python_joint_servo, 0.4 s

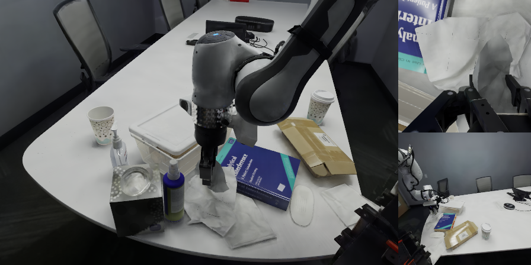R joints -4 46 25 -115 -37 150 6, 517 236 106, -5 -1 -100, -66 75 3, 40. Camera 170 568 589, 62 -52 -59, -62 -78 5
arm.servo_j([-0.071, 0.798, 0.441, -1.999, -0.650, 2.615, 0.104])
arm.gripper.move(0.040)

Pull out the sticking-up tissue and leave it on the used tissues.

arm.servo_j([-0.010, 0.867, 0.370, -1.957, -0.703, 2.701, 0.163])
arm.gripper.move(0.002)
